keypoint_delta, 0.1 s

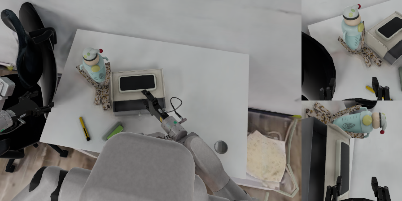R -19 844 315, -58 28 77, -2 -95 32, 57. L -387 764 280, 44 60 66, 83 0 -56, 70. Camera 1001, 0 94 34, 100 0 0

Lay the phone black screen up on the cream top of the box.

done
